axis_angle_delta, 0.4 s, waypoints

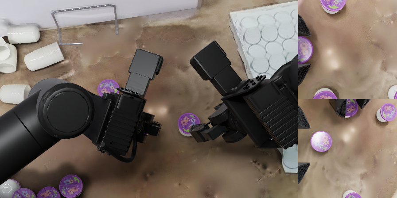R 385 -109 109, 30 16 -94, 48 -88 0, 57. L 427 26 50, 30 -18 -94, -53 -85 0, 48. Camera 157 61 828, 38 -8 -92, -19 -98 0

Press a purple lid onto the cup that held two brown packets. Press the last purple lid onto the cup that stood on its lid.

right gripper: 5.8
left position: -1.6 2.3 4.1; rotation: 0.12 0.99 -0.09 0.6; gripper: 5.8
